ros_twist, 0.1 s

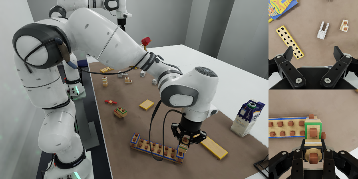R 483 -587 117, -1 3 -100, 74 -67 -2, 32. L 487 397 354, 3 1 -100, -11 -99 -1, 88. Camera 146 -903 647, 28 80 -53, 95 -33 0

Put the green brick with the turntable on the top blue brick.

right_twist: {linear: {x: -0.002, y: -0.001, z: -0.003}, angular: {x: 0.00, y: 0.00, z: 0.00}}
right_gripper: {position: 0.000}
left_twist: {linear: {x: 0.000, y: 0.000, z: 0.000}, angular: {x: 0.00, y: 0.00, z: 0.00}}
left_gripper: {position: 0.088}
